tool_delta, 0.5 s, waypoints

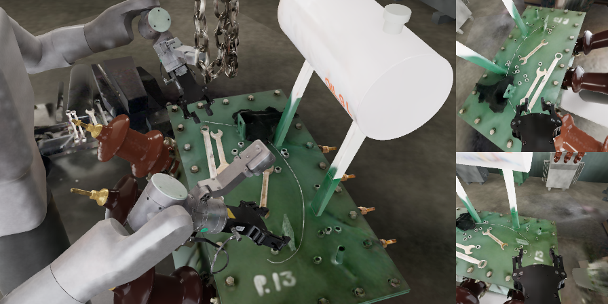R 81 653 544, 73 58 35, 44 -1 -90, 70. L -67 711 968, 46 80 -39, -74 11 -66, 35. Camera 812, 0 66 75, 100 0 0

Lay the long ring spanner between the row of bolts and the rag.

L538540571456480551499
